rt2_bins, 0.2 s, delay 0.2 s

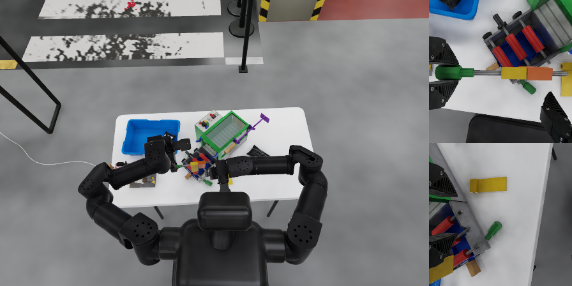R 385 23 167, 37 9 -92, -20 98 1, 55. L 396 229 213, 1 -4 -100, -98 -18 0, 24. Camera -93 15 1377, 47 1 -88, 1 -100 -1

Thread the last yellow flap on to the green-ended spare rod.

0 136 112 112 126 141 127 109 128 128 128 128 128 128 236
